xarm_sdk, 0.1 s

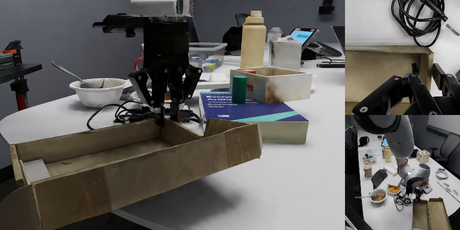R 517 -163 49, 0 1 -100, 87 49 0, 27. Camera 505 -665 210, 4 95 -30, 100 -4 0
arm.set_servo_cartesian([517.5, -163.1, 48.5, 179.9, -0.7, 119.4])
arm.set_gripper_position(259)

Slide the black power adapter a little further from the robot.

arm.set_servo_cartesian([518.5, -168.2, 37.6, 179.7, 0.1, 119.4])
arm.set_gripper_position(255)
